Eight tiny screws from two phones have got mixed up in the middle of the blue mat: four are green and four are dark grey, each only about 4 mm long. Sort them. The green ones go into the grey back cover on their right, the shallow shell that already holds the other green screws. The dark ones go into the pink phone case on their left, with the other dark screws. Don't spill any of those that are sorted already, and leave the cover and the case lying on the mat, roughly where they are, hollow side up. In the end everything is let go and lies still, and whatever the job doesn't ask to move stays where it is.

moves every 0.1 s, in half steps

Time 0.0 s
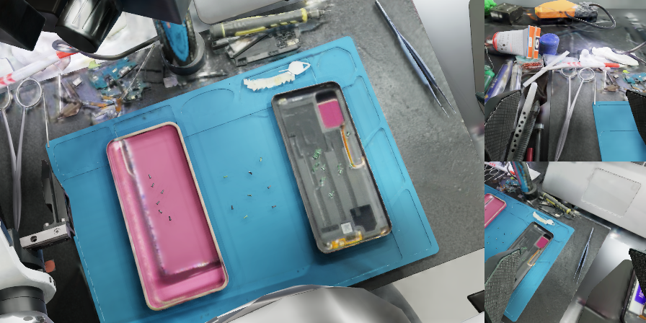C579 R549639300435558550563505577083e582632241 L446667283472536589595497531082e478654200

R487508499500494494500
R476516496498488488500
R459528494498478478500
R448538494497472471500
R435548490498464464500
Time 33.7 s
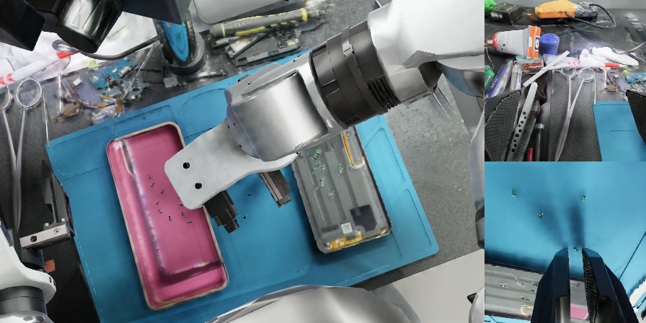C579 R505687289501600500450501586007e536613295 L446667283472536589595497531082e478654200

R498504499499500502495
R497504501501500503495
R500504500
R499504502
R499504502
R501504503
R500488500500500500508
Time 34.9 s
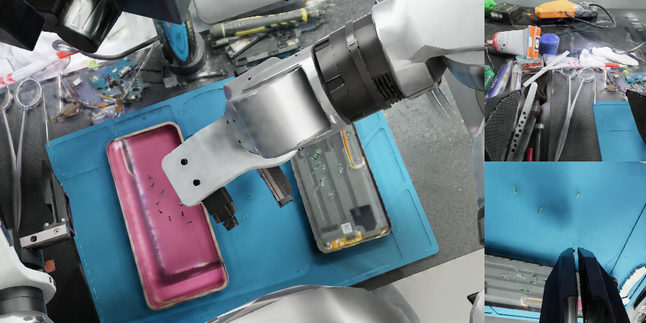C579 R505684290500600501449499586002e536611295 L446667283472536589595497531082e478654200

R500496500
R500496500
hold
hold
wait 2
R516492502
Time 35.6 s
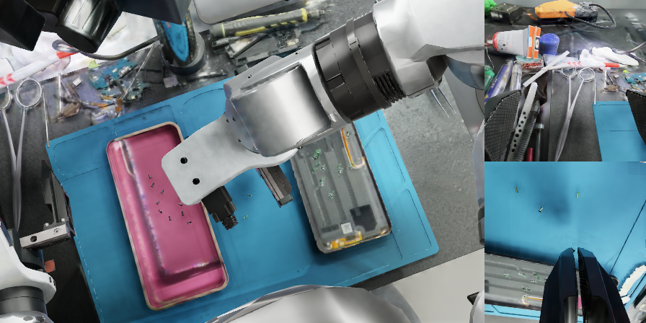C579 R505683290500600500450500587002e537611295 L446667283472536589595497531082e478654200

R530484506
R551486508
R560496508
R550514506
R533526503
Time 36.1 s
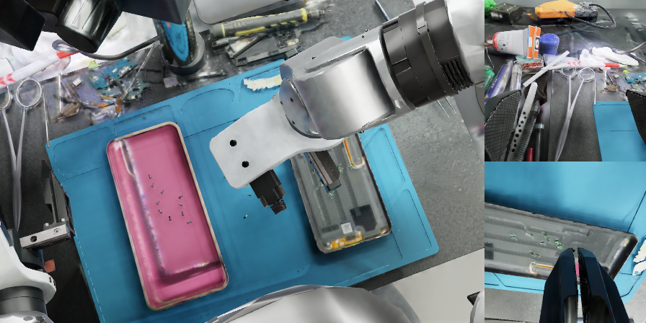C579 R515682292500600500451500587002e546607295 L446667283472536589595497531082e478654200

R518530499
R510526502
R504516502502498501514
R502510501502498501509
R502506501
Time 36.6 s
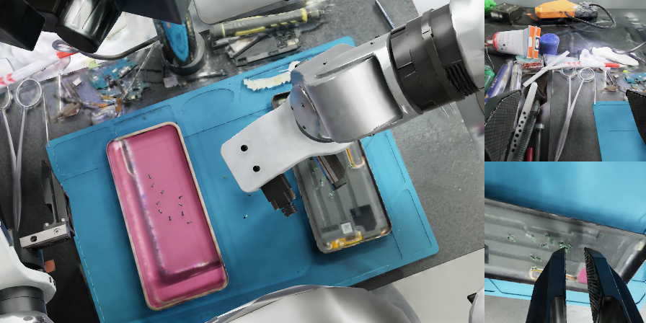C579 R517685292500600500451500587013e547609295 L446667283472536589595497531082e478654200

R503506499
R503506499
R503506499
hold
hold
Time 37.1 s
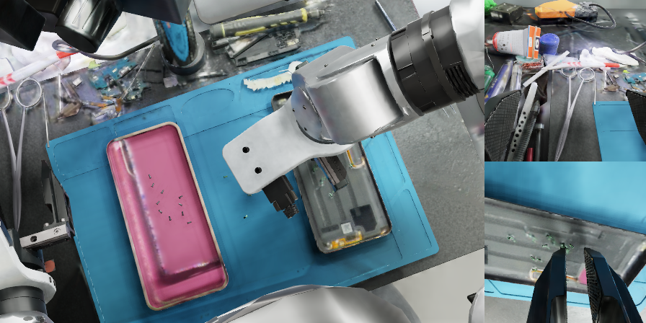C579 R517685292500600500450500587012e547609295 L446667283472536589595497531082e478654200

hold
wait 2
R495484496
R492470492500498500500
R463468469500490500500
R441478449498484499500
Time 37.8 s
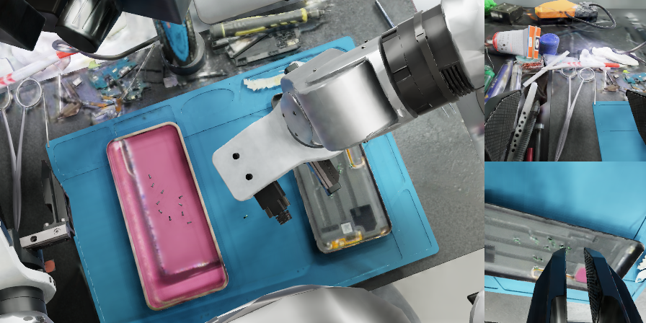C579 R513682289499600501446499584012e545608295 L446667283472536589595497531082e478654200

R428498439498482499500
R432510445501486498500
R457518469501494498500
R483518489
R499510502
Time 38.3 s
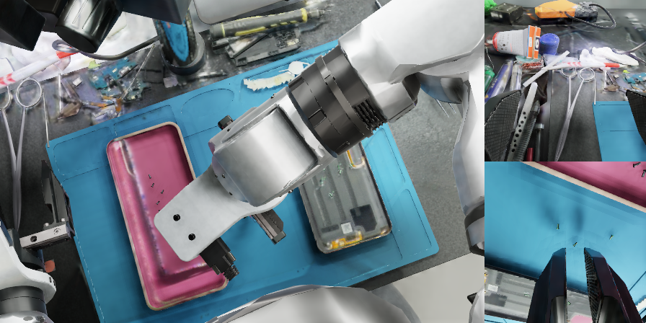C579 R502685280500600500438500579012e532615294 L446667283472536589595497531082e478654200

R501504498
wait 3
R499504502
R501508503
R499508502
R498506499
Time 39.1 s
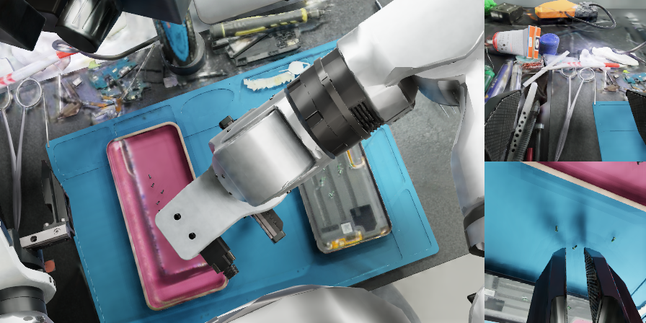C579 R502686281500600500439500579012e531615294 L446667283472536589595497531082e478654200

hold
hold
hold
hold
R500504500
R500506500
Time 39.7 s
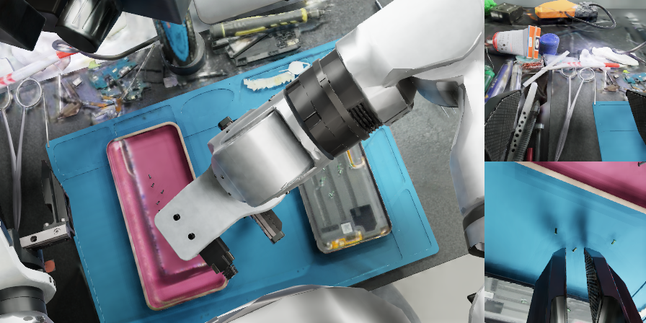C579 R502687281500600500439500579012e531616294 L446667283472536589595497531082e478654200

R500504500500498500495
R500504500500498500495
R500504500502498501495
R498504504503500503495
R497504503
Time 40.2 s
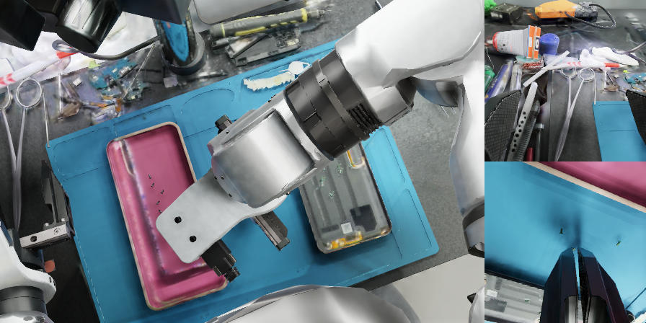C579 R502687280501600499438502578002e531616294 L446667283472536589595497531082e478654200

R497504503
R498504504
R498504504
R498488504502500501508
R498472504
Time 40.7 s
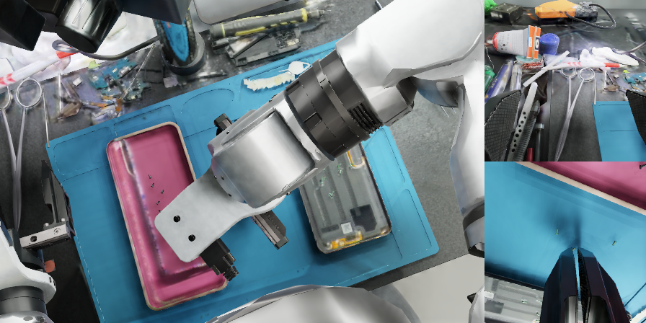C579 R502686281500600500438499578002e531615294 L446667283472536589595497531082e478654200

R502472501
R503484499
R503494499
R501496503
R501496503
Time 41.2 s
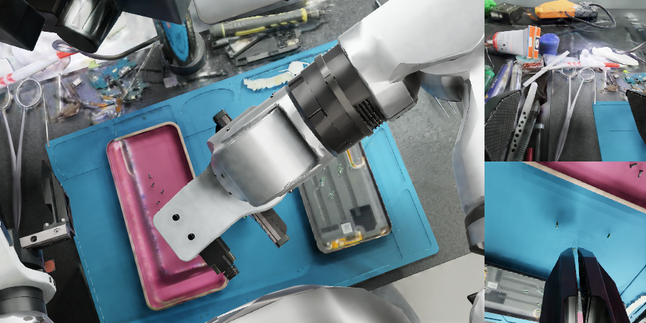C579 R502684281500600501438499578002e532614294 L446667283472536589595497531082e478654200

R499496502
hold
hold
hold
hold
R522492500
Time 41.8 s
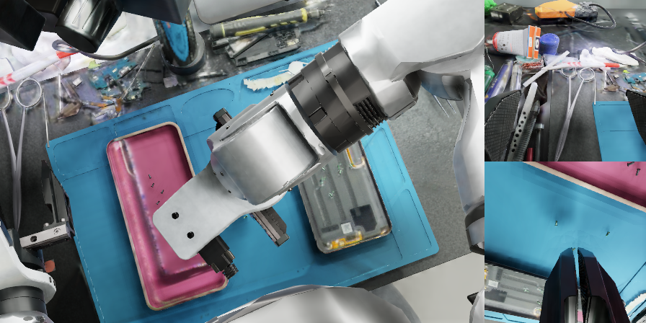C579 R502683281500600500438500579002e533613294 L446667283472536589595497531082e478654200

R544484503
R572486504
R589494500
R575514497
R551528493497494501500
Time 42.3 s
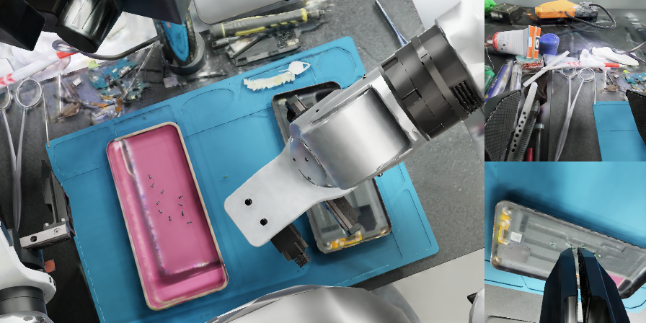C579 R518682283500600501440500580002e546609295 L446667283472536589595497531082e478654200

R525530493
R513524499
R505516498500498500514
R504510500500498500509
R503506497
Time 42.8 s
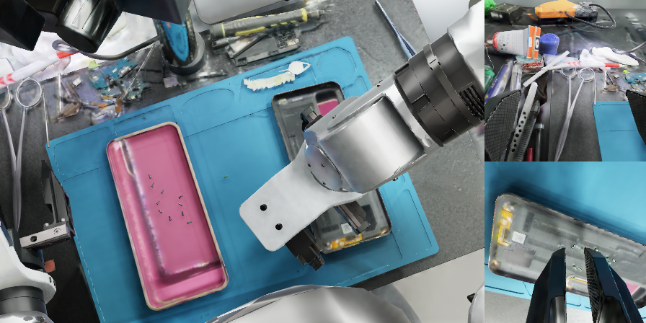C579 R520685282500600500438500579012e548610294 L446667283472536589595497531082e478654200

R503506497
R503504499
R503504497
R503504499
R503504499
